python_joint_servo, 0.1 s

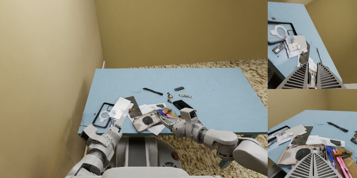R joints -124 -69 9 -137 67 -20 -6, 455 -127 60, 68 54 -50, 54 -83 -15, 0. L joints 139 0 9 -158 -66 27 30, 399 73 129, 88 -29 -39, 22 -47 85, 20. Camera -58 16 795, 70 0 -71, 0 -100 0
right.servo_j([-2.164, -1.208, 0.162, -2.385, 1.177, -0.355, -0.106])
right.gripper.move(0.000)
left.servo_j([2.424, -0.006, 0.157, -2.762, -1.153, 0.469, 0.524])
left.gripper.move(0.020)

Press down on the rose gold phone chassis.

left.servo_j([2.271, 0.067, 0.303, -2.717, -0.932, 0.610, 0.602])
